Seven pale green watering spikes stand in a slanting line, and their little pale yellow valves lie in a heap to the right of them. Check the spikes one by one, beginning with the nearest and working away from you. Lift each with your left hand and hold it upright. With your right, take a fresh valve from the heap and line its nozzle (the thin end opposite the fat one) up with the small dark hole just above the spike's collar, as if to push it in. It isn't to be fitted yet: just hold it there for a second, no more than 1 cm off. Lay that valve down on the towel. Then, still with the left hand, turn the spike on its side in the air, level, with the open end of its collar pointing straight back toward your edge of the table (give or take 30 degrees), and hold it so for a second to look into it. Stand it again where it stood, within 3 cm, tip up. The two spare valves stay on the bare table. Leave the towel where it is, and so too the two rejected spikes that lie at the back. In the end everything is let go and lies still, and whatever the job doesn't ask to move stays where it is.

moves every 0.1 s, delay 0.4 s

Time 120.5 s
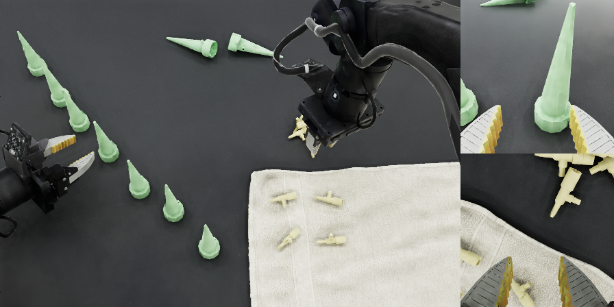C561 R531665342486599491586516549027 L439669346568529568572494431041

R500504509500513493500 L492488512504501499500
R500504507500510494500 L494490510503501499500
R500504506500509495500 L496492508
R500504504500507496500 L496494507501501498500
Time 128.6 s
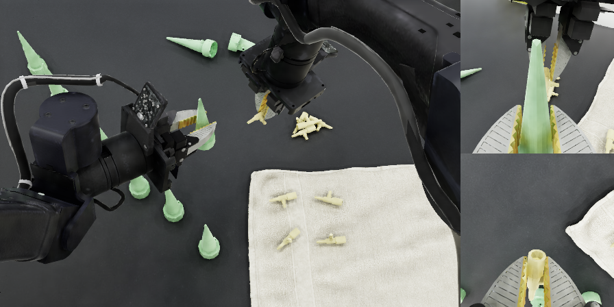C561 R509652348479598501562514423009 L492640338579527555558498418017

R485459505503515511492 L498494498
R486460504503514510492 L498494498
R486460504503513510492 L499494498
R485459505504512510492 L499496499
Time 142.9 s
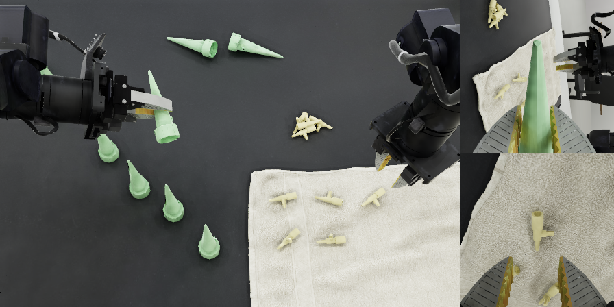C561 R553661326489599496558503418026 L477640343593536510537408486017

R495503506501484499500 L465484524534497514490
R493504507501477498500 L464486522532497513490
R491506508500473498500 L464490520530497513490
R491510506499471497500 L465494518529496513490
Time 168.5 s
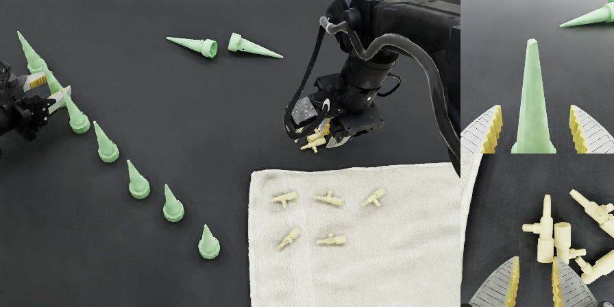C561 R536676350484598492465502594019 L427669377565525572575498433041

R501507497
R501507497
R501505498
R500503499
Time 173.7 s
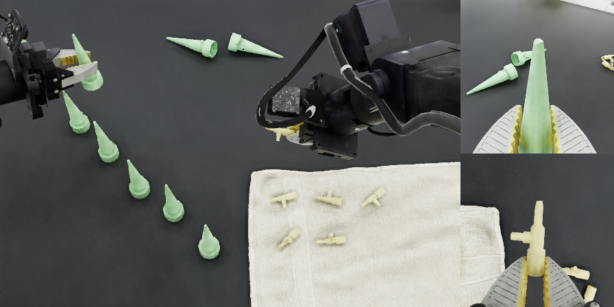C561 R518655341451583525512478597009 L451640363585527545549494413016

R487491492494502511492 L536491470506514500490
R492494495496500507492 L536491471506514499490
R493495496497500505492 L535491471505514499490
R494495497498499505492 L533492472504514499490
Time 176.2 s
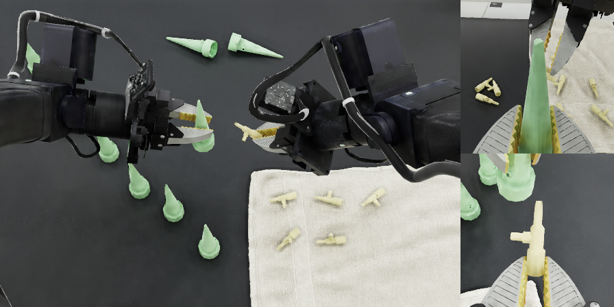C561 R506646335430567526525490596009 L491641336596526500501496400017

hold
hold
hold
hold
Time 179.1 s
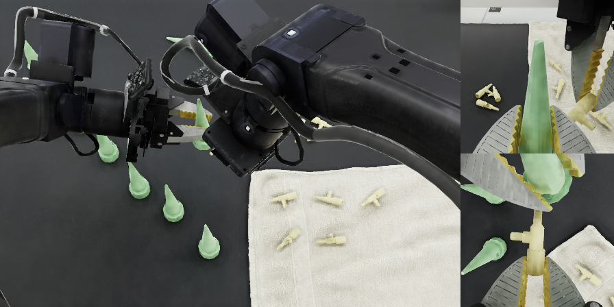C561 R497643325472595511568511573009 L492638335597526500500498400017

R502505500
R502503500
R501502499
R501502499
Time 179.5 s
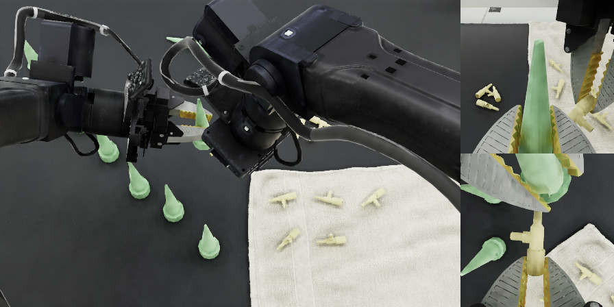C561 R497643325473596511569511572009 L492638335597526500500498400017

R501502499
R501502499
R501502499
R501502499
R501502499
R501502499
R501502499
R501502499
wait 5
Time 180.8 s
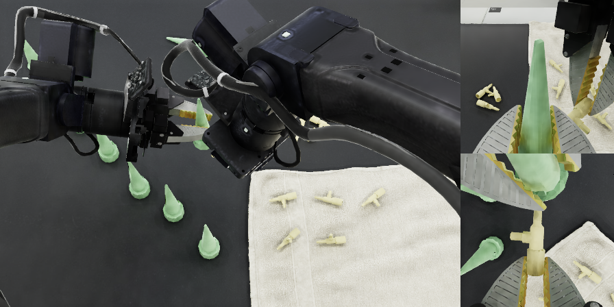C561 R497644325474596511569511571009 L492638335597525500500498400016

hold
hold
hold
hold
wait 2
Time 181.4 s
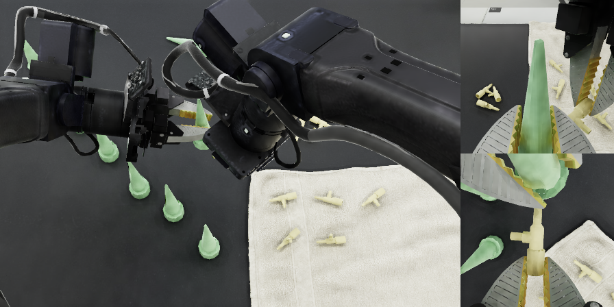C561 R498645325474596511570511571009 L492638335597525500500498400016

hold
hold
hold
R503500496
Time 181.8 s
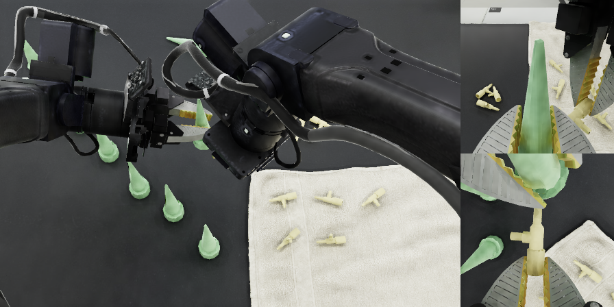C561 R498645325474596511570511571009 L492638335597525500500498400016

R507500492
R514502483500499499492
R517499476502497500492
R519499472504496500492
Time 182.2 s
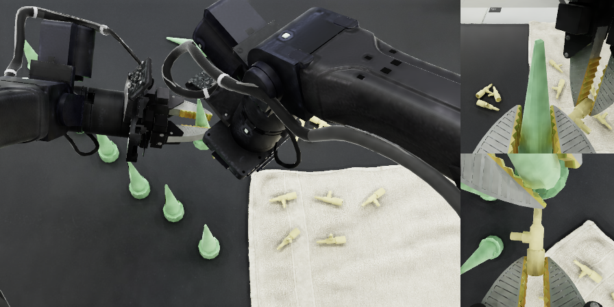C561 R498645325474596510570511571009 L492638335597525500500498400016

R519502471505494499492
R518507470505493498492
R518510470504493497492
R518510470504493497492
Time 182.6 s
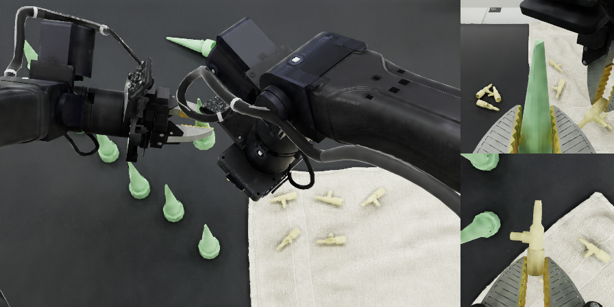C561 R503650318478597507570511571009 L492638335597525500500498400016

R518510471504493497492
R518511471505493498492
R518511471505493498492
R517516474504493497492
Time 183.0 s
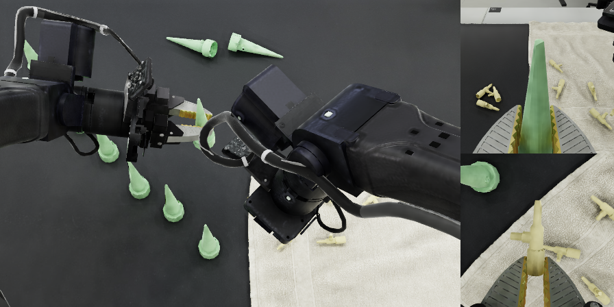C561 R511655307480598507566508575009 L492638335597525500500498400016

R514520478504494498492
R509525487503495498492
R504528494503497499492
R501522499503498499492
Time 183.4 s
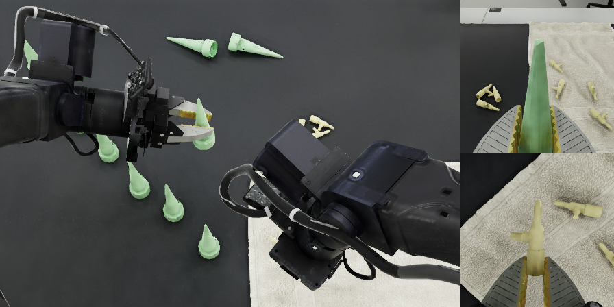C561 R518661297484598507561505579009 L492638335597525500500498400016

R503518497
R501509499
R500503501
hold
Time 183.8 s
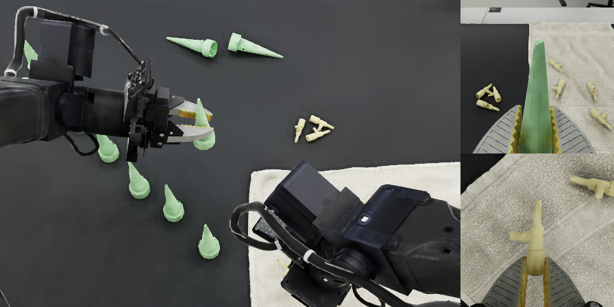C561 R521670293484598509559502581009 L492638335597525500500498400016

hold
hold
hold
R499499500501499500520 L500500500490497500490
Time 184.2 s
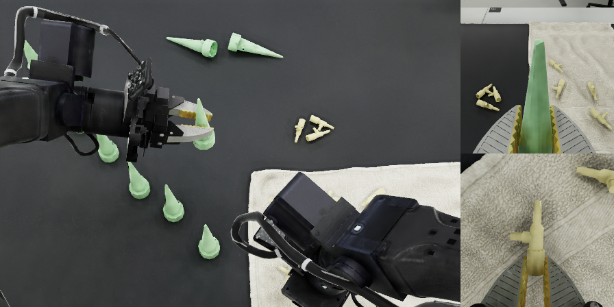C561 R521674292485598509558501581009 L492638335597525500500498400016

R499499500500499500520 L500500500479495501490
R499495500500499500514 L500500500466492501490
R499490500 L500500500458490502490
R499482501 L500500500459490502490
R496475504 L500500500464491501490
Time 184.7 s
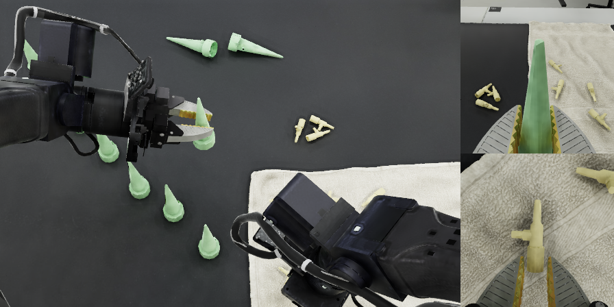C561 R521674292485598510558501581020 L492638336597525500501495400016

R491470509504500504500 L500500500470492501490
R489472510504500505500 L500500500475494501490
R491476509503500504500 L500500499480495501490
R492479508503500503500 L500500499481495500490
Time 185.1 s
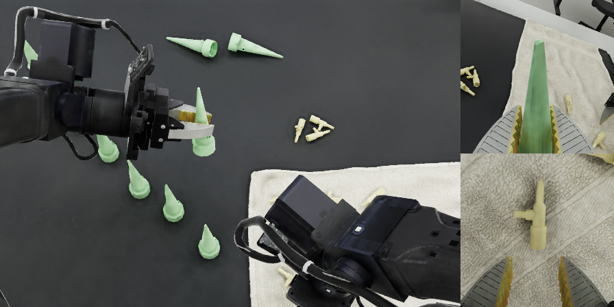C561 R524673290488599507558501582027 L492638336597526500510461409016

R492479507503500503500 L500500499480495501490
R492479507503500504500 L500500498479495501490
R492478508503500504500 L500501498478495501490
R492480507503500503500 L500501499479495501490
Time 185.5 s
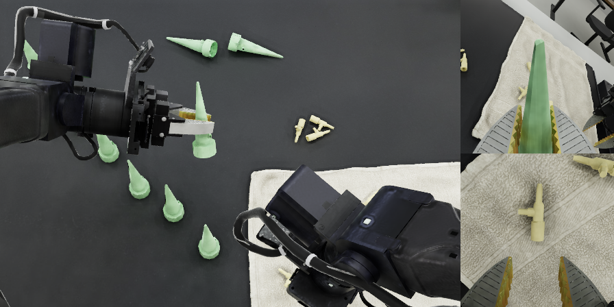C561 R523668291488599508557501582027 L492638336597526500516441421016

R492483507503500503500 L500501498471493501490
R493485507503500503500 L500501498462491501490
R494487507503500503500 L500501498455489502490
R493487507503500503500 L500501498452488502490
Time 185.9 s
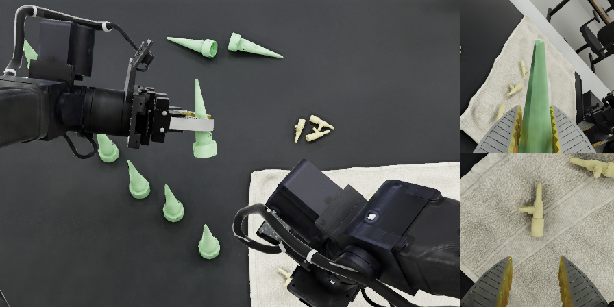C561 R523665291488599508557501582027 L492638336597526500519427434016

R493487507503500503500 L500500498454488502490
R493487507503500503500 L500501498456489502490
R495490505502500503500 L500502498469492501490
R498495502 L501503497481496501490
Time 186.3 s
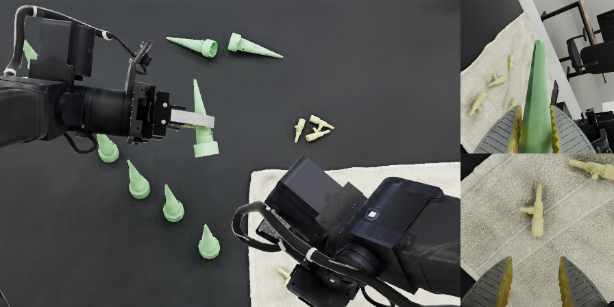C561 R523664291488599508557501582027 L492638336597526500524409465016

R499498501 L500503497489498501490
L500503497494499500490
L501502498497499500490
L501502498
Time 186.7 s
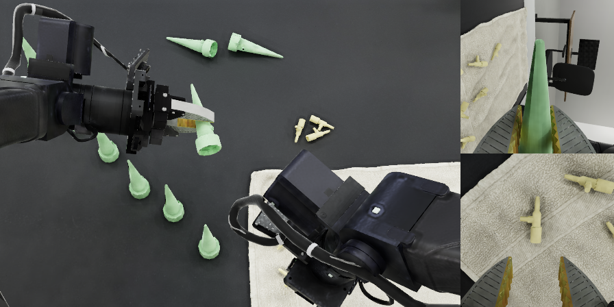C561 R521661292485598510557500582027 L492638336597525500525403502016

L500504496
L500504496
L500503497
L501501498
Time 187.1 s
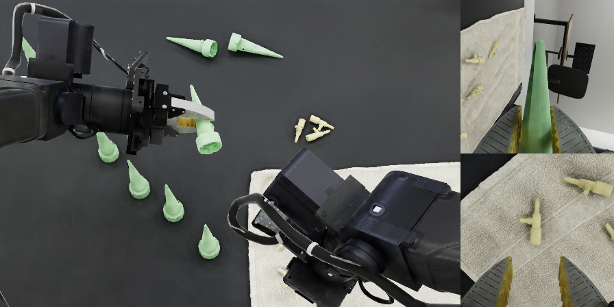C561 R521661293485598511557500582027 L492638337597525500525403508016

hold
hold
hold
hold
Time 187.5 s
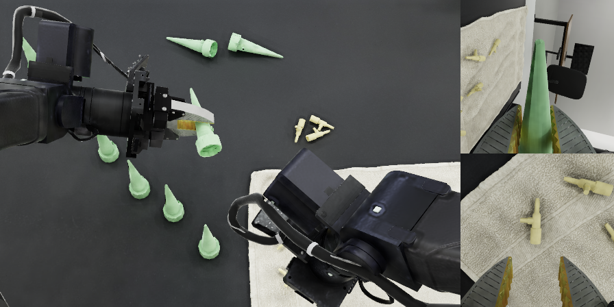C561 R521661293485598511557500582027 L491638336597525500525404510016

hold
L495500504503500501490
L491499507505499502490
L480497516513498504490
L471493527521497506490
L463491536529496508490
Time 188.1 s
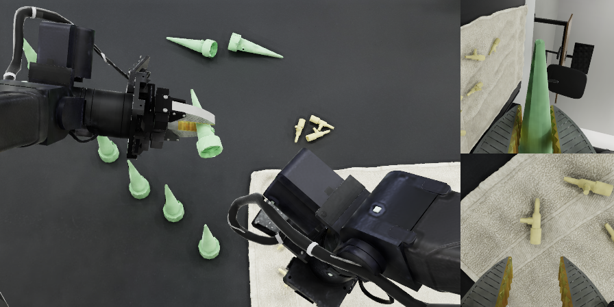C561 R521661293485598511557500582027 L492639335597525500525404510016

L461491538533497509490
L460493536533497511490
L459495536532497511490
L459496535531497512490
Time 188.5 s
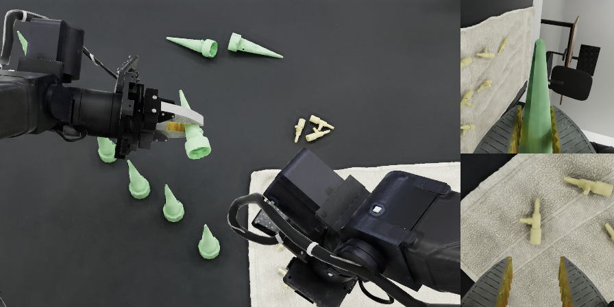C561 R521661293485598511557500582027 L487638337596529502529405507016

L458497535530497512490
L458498534529497512490
L457499533528497512490
L457501533526497512490
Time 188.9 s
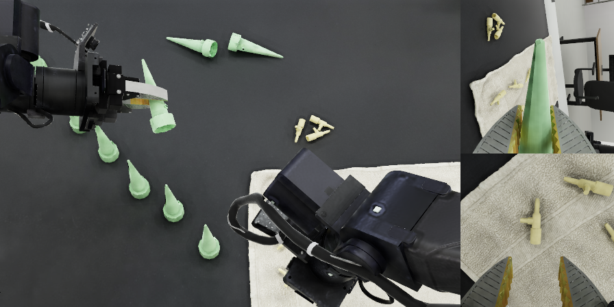C561 R521661293485598511557500582027 L475636346592536515538409482016

L456502533526496512490
L456504535526496512490
L456507534524496512490
L456508533523496512490
